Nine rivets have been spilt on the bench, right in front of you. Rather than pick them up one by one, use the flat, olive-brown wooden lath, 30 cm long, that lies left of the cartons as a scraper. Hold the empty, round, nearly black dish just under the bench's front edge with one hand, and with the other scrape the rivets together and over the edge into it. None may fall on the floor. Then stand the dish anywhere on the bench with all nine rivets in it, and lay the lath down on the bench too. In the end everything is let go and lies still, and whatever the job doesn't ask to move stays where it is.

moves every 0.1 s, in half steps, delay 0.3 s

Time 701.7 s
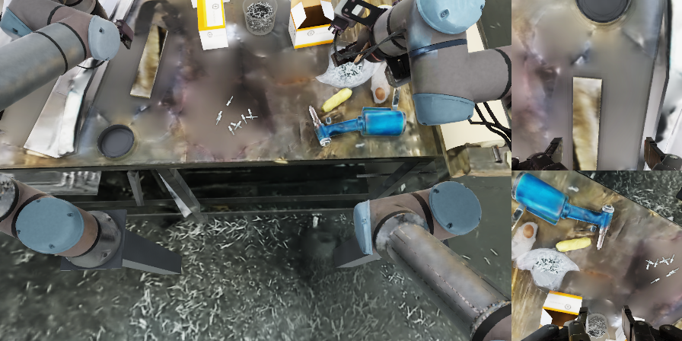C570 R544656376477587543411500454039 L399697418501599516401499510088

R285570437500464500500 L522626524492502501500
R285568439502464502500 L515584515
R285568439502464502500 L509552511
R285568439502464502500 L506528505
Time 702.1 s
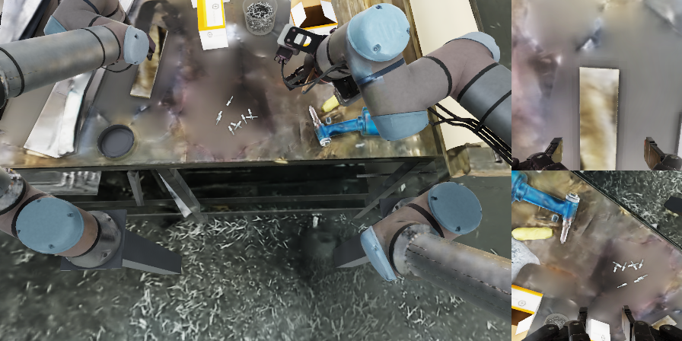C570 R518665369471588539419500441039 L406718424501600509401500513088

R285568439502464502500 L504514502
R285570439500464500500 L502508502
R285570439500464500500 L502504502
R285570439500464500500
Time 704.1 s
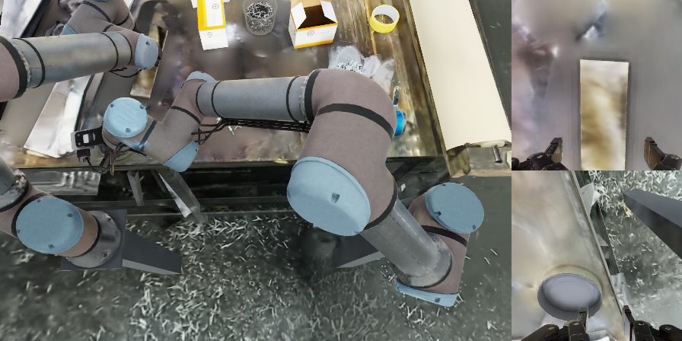C570 R397715345453587514471500404039 L407727426501600507401500513088

R488512501
R494506499
R496502500
hold
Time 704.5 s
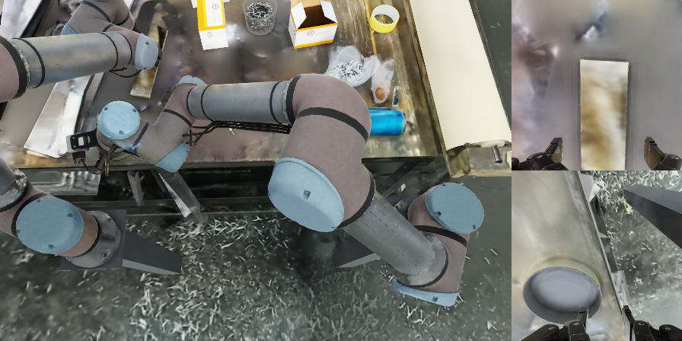C570 R392721347452587513473500404039 L407727426501600507401500513088

hold
hold
hold
hold
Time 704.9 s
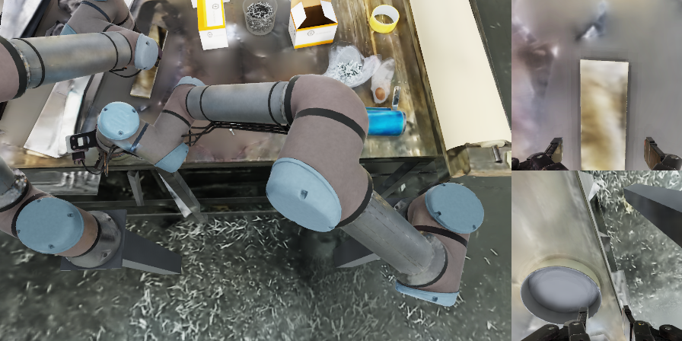C570 R391721347452587513473500404039 L407727426501600507401500513088

R495514506 L500512500
R489526511 L500524502
R485540515 L500536504
R480550516 L497546506
R483554514 L497546506
R487554511 L498546504
R489552509 L498542502
R491552505 L498540500
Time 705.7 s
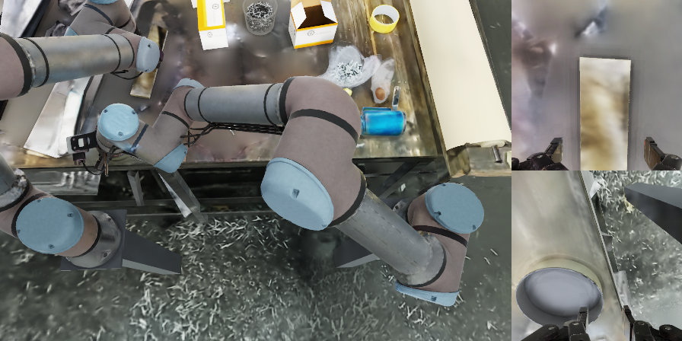C570 R389725348452587513474500404039 L407730427501600507401500513087

R493538505 L498530500
R498526504 L498522500
R498514502 L498514500
R500508502 L498508500
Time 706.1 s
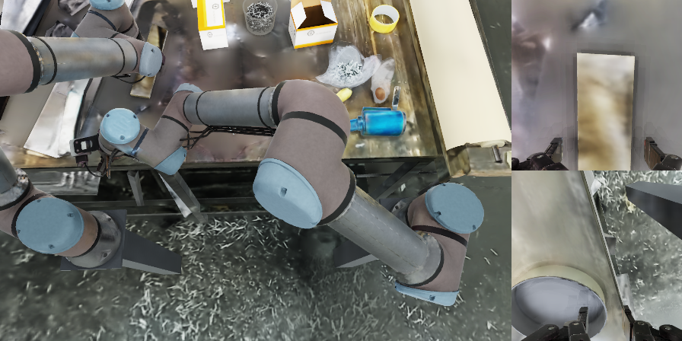C570 R388731349452587513474500404039 L407735427501600507401500513087

R500504502 L498506500
L498504500
hold
hold
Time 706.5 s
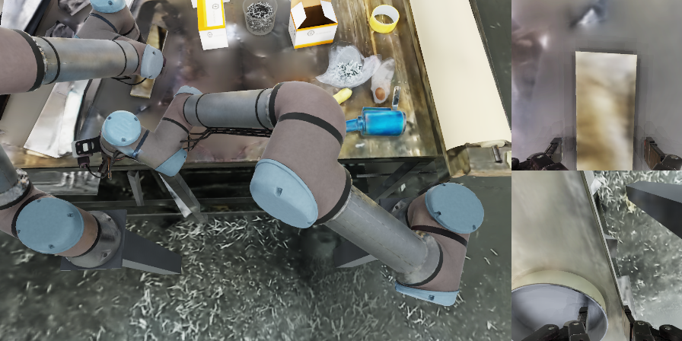C570 R387734349452587513474500404039 L407737427501600507401500513087

hold
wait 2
R500500500500500500461 L500500500500500500460
R500500500500500500461 L502500500500500500460
R500500500500500500461 L500498500500500500460
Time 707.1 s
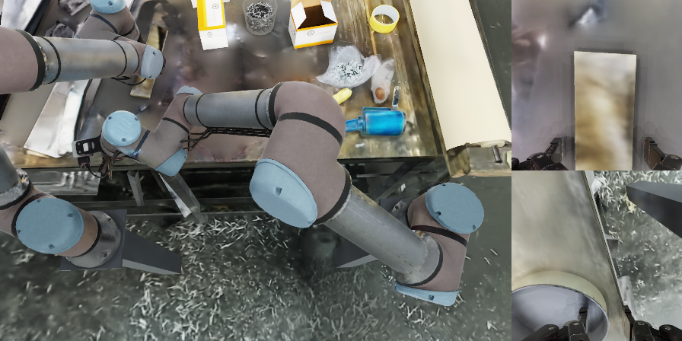C570 R387734349452587513474500404039 L407737427501600507401500513087

L500498500
R500498500500500500475 L500498500500500500460
R500498500500500500489 L500498500500500500460
R500500500500500498495 L500498500500500500460
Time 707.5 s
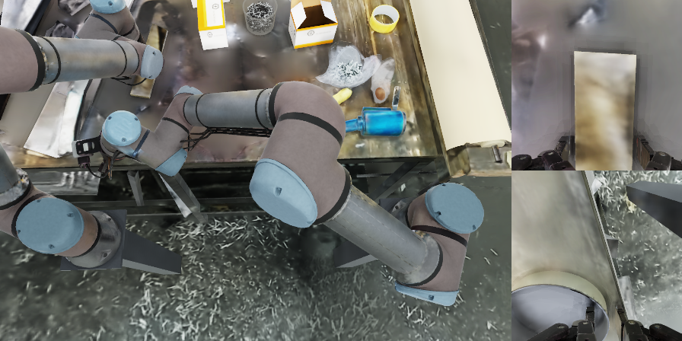C570 R387734349452587513474500404018 L407737427501600507401500513068

R500498500500500498495 L500498500500500500460
R502484496500500500495 L500486496
R503468494 L501476494
R526452482 L506462480
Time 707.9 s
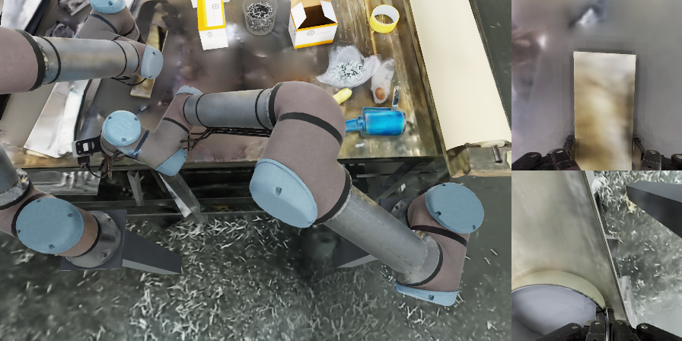C570 R387734349452587513474500404005 L407737427501600507401500513062

R547440472 L509452467
R595452457 L526460436500496500490
R632464443 L541470412500492500490
R667478432 L558482383500488500490
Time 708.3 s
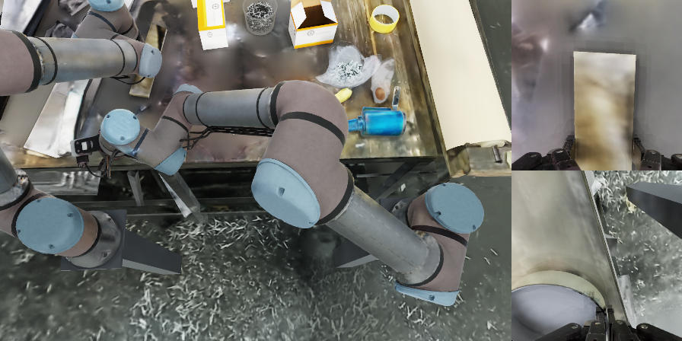C570 R388731349452587513473500404005 L407735426501600507401500513062

R690486424 L568490364500486500490
R705492420 L579496353500484500490
R713494418 L585498348500484500490
R717496417 L591500346500486500490
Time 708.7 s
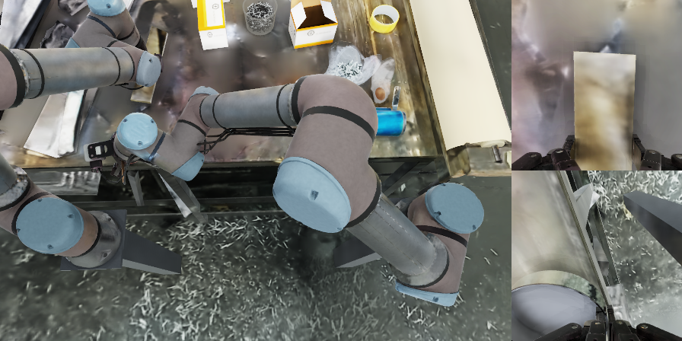C570 R402727342452587513473500404005 L411730416501600507401500510062

R717496417 L597500347500486500490
R719498417 L603500349500488500490
R717498417 L609502352500488500490
R711508422 L608502360500490500490
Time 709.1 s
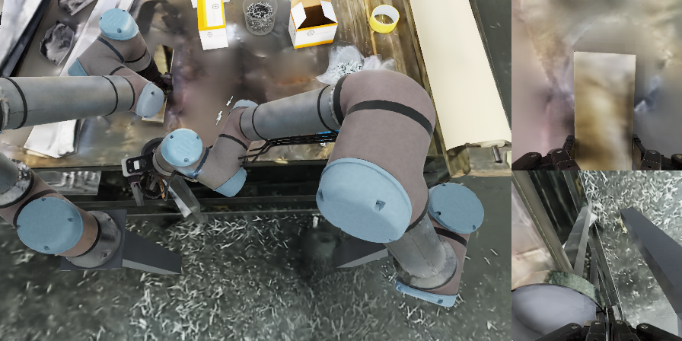C570 R427726333452587513473500404005 L421730398500600507400500504062

R702518429 L607502368500492500490
R682538443 L596502383500492500490
R665554458 L587502396500494500490
R645576474 L570506418
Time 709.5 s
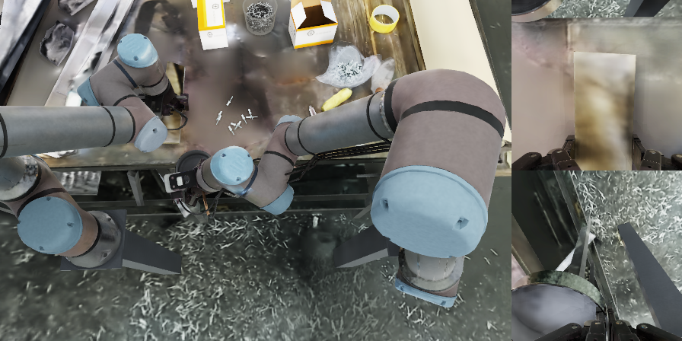C570 R453727323452587513473500404005 L434730381500600507400500499062

R630590485 L556508437
R619602494 L545514454
R611606499 L535518467
R595596499 L530524479
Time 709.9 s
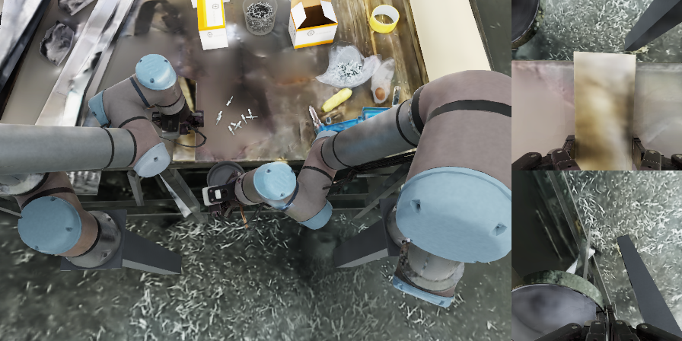C570 R474733318452587513473500404005 L445730368500600506400500496062

R580582500 L526528484
R556556499 L521532490
R536534500 L521534492
R520518500 L515526495
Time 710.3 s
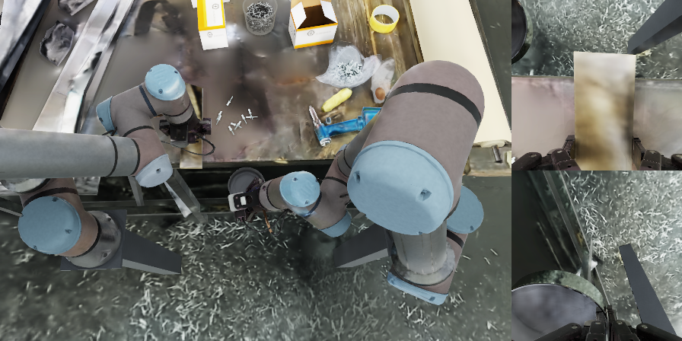C570 R487745317452587513473500404005 L450732363500600506400500496062

R510508499 L510518497
R504502498 L506512499
L502506498
L502504498
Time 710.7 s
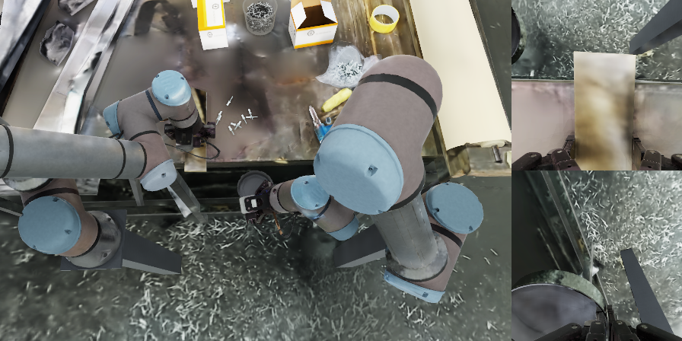C570 R492751318452587513473500404005 L452735362500600506400500496062

R496498500
R496498500
R496498500
R498498502
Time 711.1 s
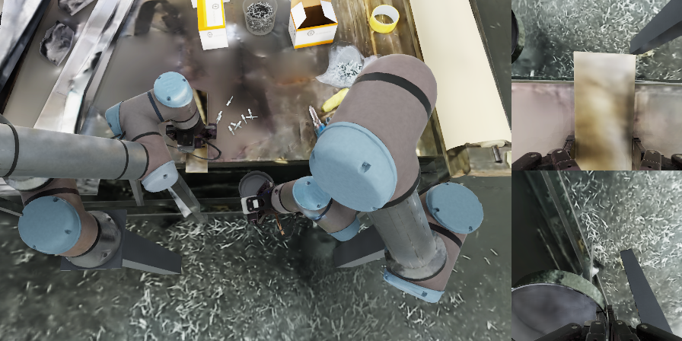C570 R493751317452586513473500404005 L453736362500600507400500496062

R498498502
hold
hold
hold
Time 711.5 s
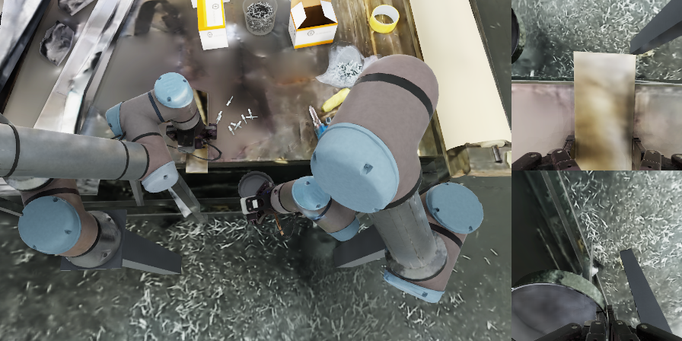C570 R493751317452587513474500404005 L453737362500600507400500496062

hold
R501500510 L516500502
R502500520 L532500503
R501500532 L554500503
R500500538 L570500505498498500490
R500500542 L580500504
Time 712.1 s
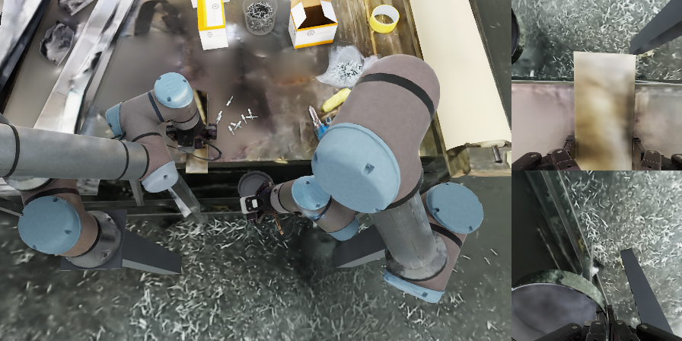C570 R492751318452586513473500404005 L453737362500600507400500496062

R500500544 L586500504
R500500544 L588500505
R500500544 L590500505
R499500534 L590500503
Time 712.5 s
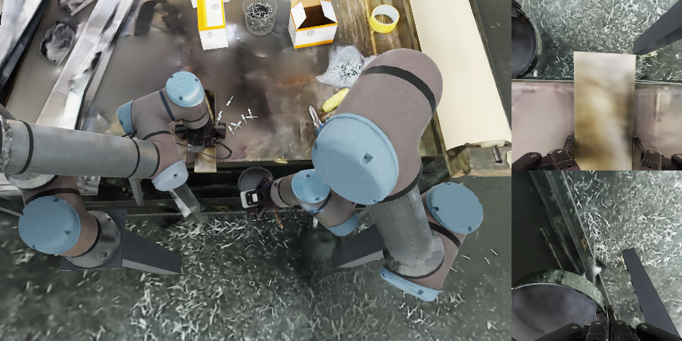C570 R493751322452587513473500404005 L460737363499600506400500495062

R500500524 L590500503498500500490
R499500514 L590500503
R499500506 L590500503
L586502504496500500490
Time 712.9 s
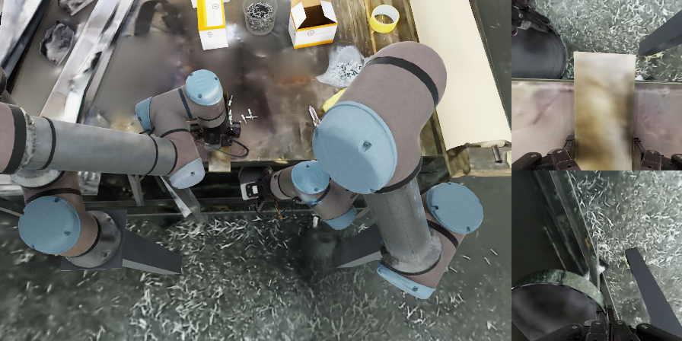C570 R493751327452587513473500404005 L471736363499600506400500495062

L580502504
L545502510496510500490
L510502517496522500490
L465500533498542500490
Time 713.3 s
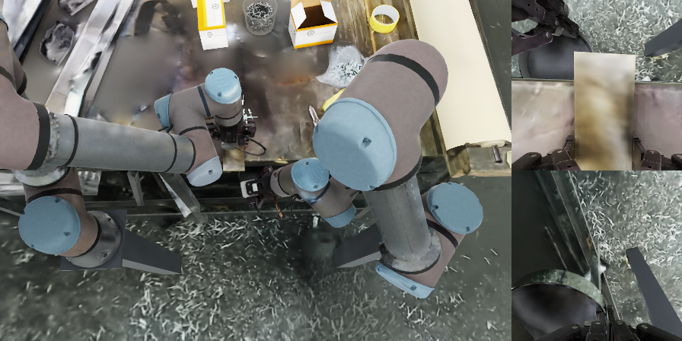C570 R492751328452587513473500404005 L481736364499600505400500495062

L429500549498560500490
L409500569498576500490
L397500586498588500490
L402500601498596500490
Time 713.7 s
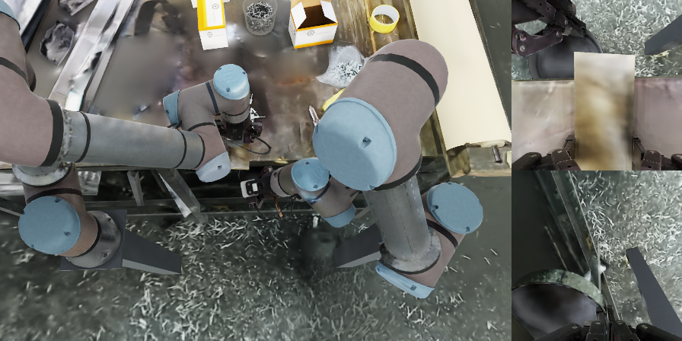C570 R492751328452586513474500404004 L483737366500600503400500504062

L409500612498600500490
L426500621498602502490
L441500627498604502490
L459500631498604502490
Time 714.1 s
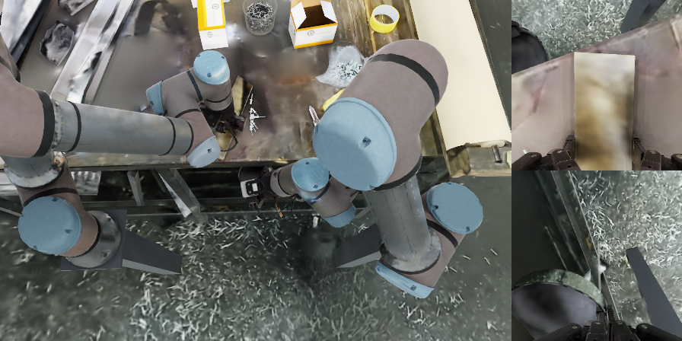C570 R492751328452586513474500404004 L472737375501600502407500538062

L473500630498604502490
L491500630498604502490
L504502627498604502490
L517502610500598502490
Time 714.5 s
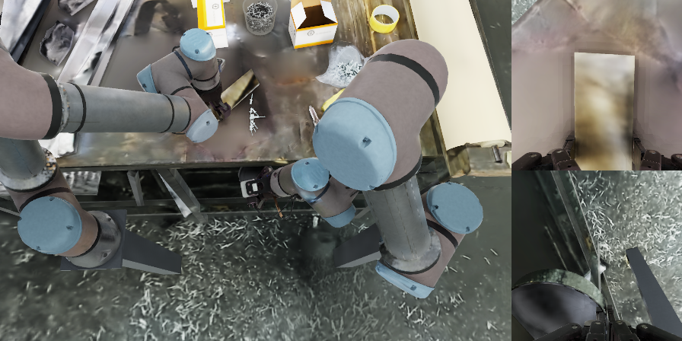C570 R492751328452586513474500404004 L464736390501600501432500573062

L527502595500592502490
L526502545500570502490
L522502498500550502490
L516502457500530502490
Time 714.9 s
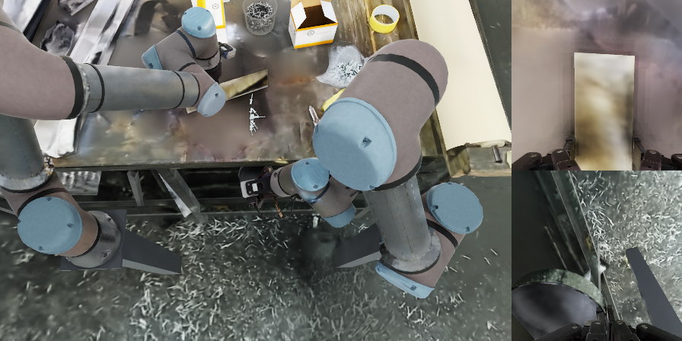C570 R492751328452586513474500404005 L464736405500600500469500595062

L513500431500518502490
L508500416500508502490
L507498410
L507500408
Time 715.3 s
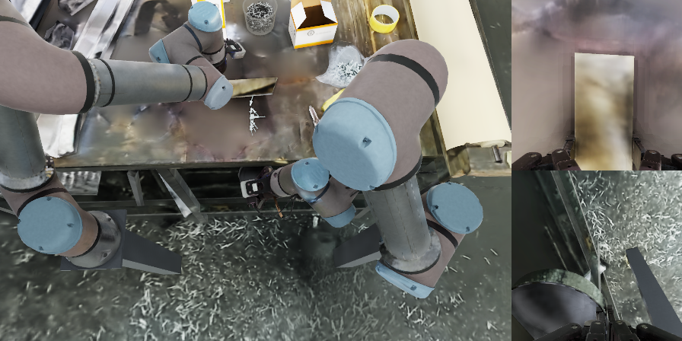C570 R492751328452586513474500404005 L467737407499600500492500600062

L505500406
L505500406500500502490
L505500406
L505500406
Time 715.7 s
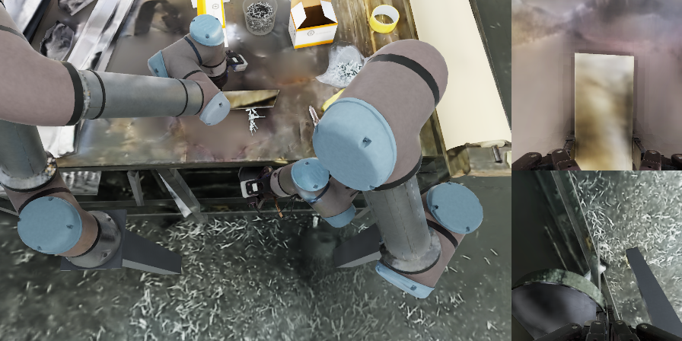C570 R492751328452586513474500404004 L468737396499600500495500600062

L505500406
L505500410500500502490
L504500416
L504500438
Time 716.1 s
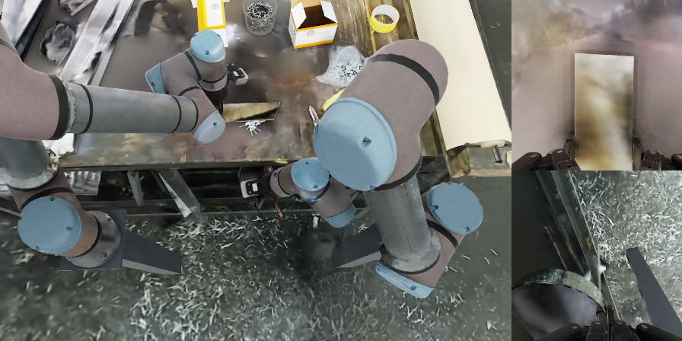C570 R492751328452586513474500404004 L468737385498600500495500600062

L504500460
L502500478
L501500488
L501500494
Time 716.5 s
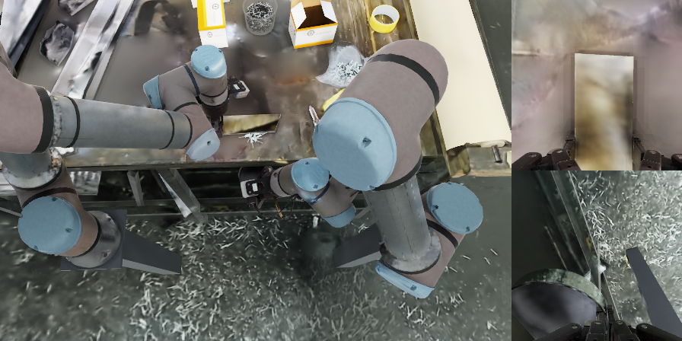C570 R492751328451586513474500404004 L469737375497600499495500600062

hold
hold
hold
hold
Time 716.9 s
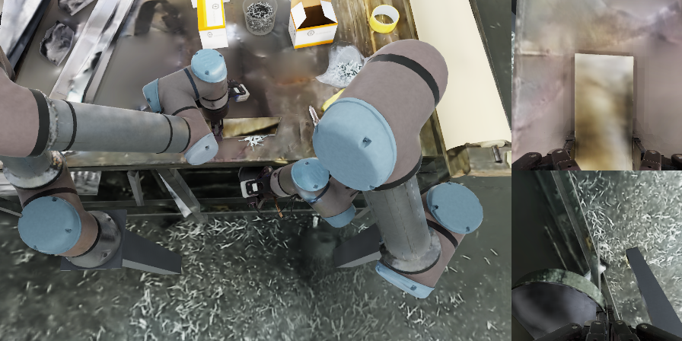C570 R492751328451586513474500404004 L469737373497600499495500600062

hold
R496500500 L501500492
R492500501 L502500482500500502490
R492500501 L503500472
R494500499 L501500466500500504490
R496500500 L500500462
L500500460
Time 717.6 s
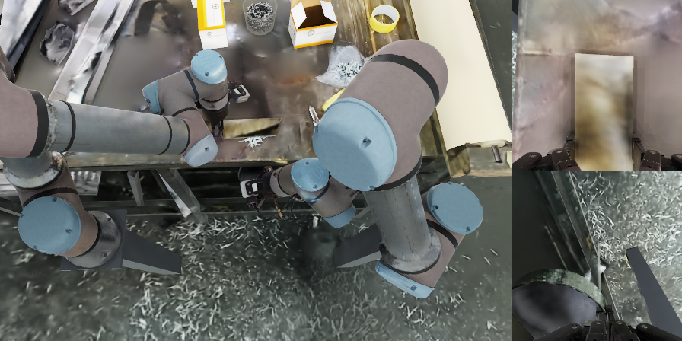C570 R492751328451586513474500404004 L469737372497600500495500600062

L500500460
L500500458500500504490
L500500458
L500500458
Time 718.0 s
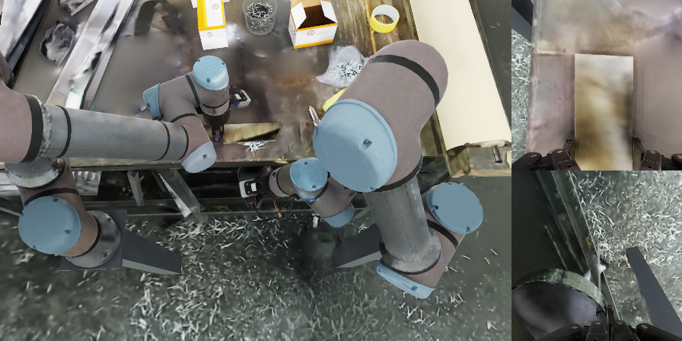C570 R492751328451586513474500404004 L469737367496600500495500600062

L500500458500500504490
L500500458
L500500460
L500500460500500504490
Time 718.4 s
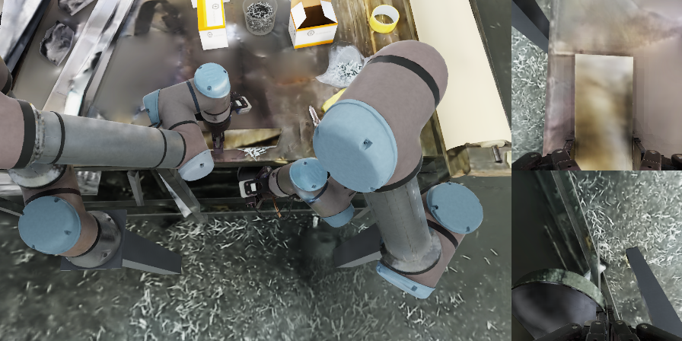C570 R491751328452586513474500404004 L470736362495600500495500600062

L500500460
L500500458
L500502458500500504490
L500502458
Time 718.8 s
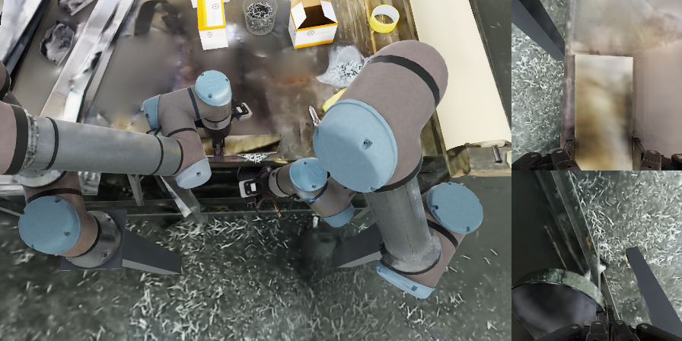C570 R491751328452587513474500404004 L470736358493600500495500600062

L501492468
L500482478
L499482488
L499486494
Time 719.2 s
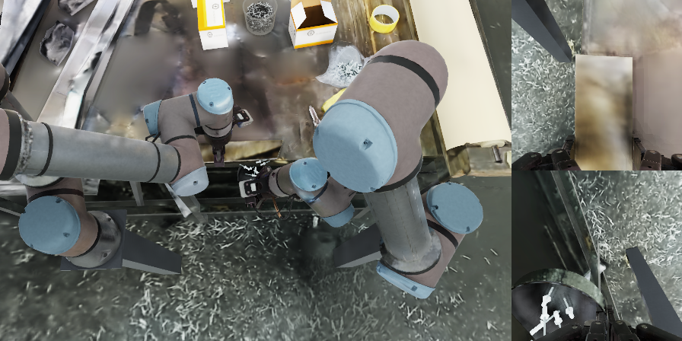C570 R491751328452587513474500404004 L470736353492600499495500600062

L500492498
L500496500
L502498500
hold
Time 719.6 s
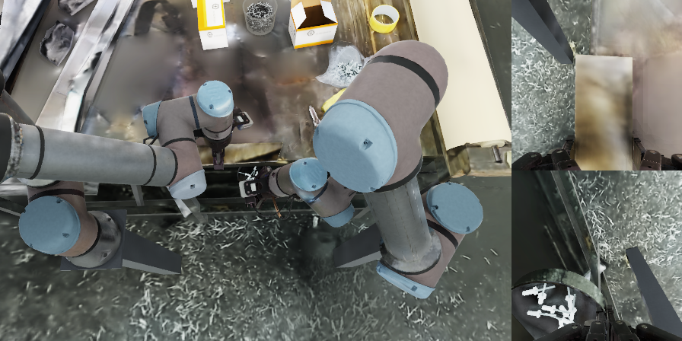C570 R491751328452587513474500404004 L470735351492600499495500600062

hold
hold
hold
hold
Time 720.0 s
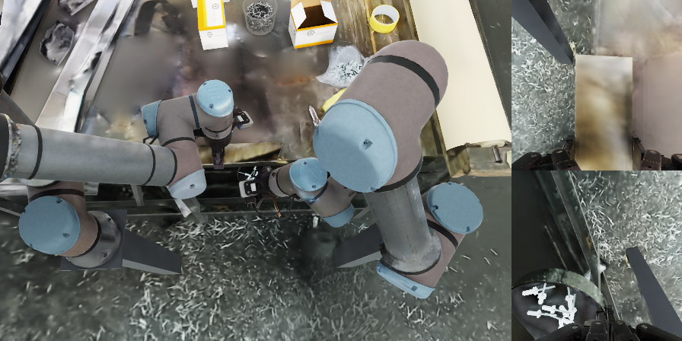C570 R491751328451586513474500404004 L470734351492600499495500600062

R502500482 L499494514
R502500464 L497488530
R502500436 L494484564
R504500416 L489484591
R504470420 L486488621
R505438432 L482492643
R502402454 L480496659
R503376472 L478498667
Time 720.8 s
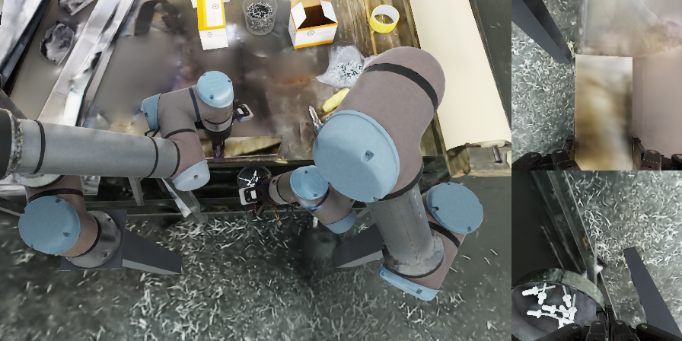C570 R492751322451586513474500404004 L470733357492600499495500600062

R499374508 L478500661
R496378540 L479500653
R488410583 L482504625
R482440619 L484508599
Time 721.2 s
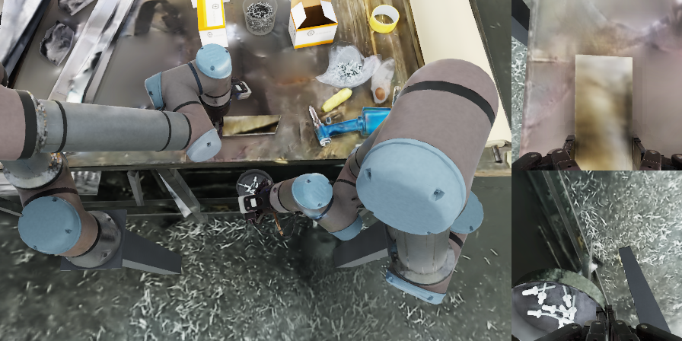C570 R492741316451586513474500404004 L468732375492600499495500600062

R478466643 L487516567
R476482658 L490522543
R476492658 L493528525
R477498654 L496530516
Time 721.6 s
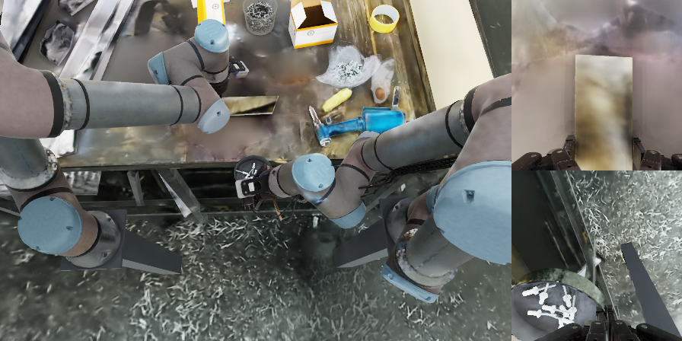C570 R491729324452586513473500404004 L466732390492600499495500600062

R481506629 L497524508
R484510603 L497516506
R489520571 L498510504
R494528546 L496506502
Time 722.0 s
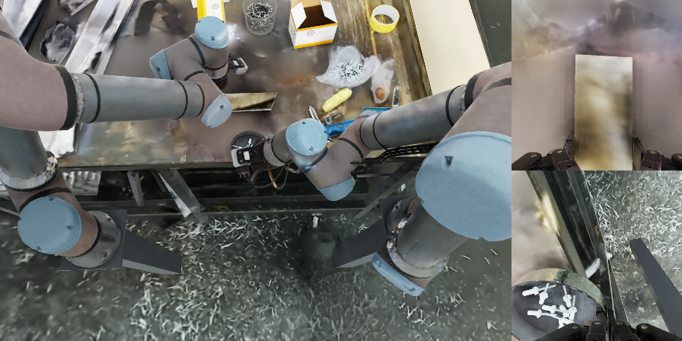C570 R488727343451586513473500404004 L466735394492600499495500600062

R495536528 L496504502
R496538516 L496502500
R499532508 L496502500
R500522504 L496502500
